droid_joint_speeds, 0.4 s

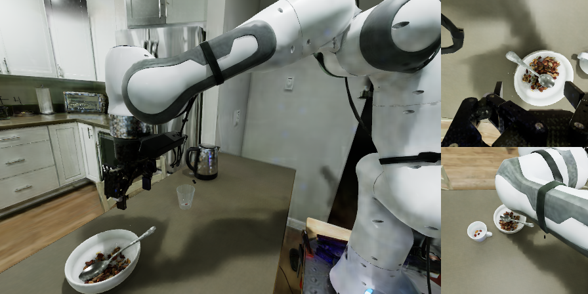R joints 14 15 10 -104 -2 120 14, 577 249 208, -1 1 -100, -20 98 1, 88. Camera 224 526 497, 40 -86 -31, -89 -44 8

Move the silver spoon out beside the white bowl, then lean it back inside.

[0.00, 0.02, 0.00, 0.02, 0.00, 0.00, 0.00, 0.00]
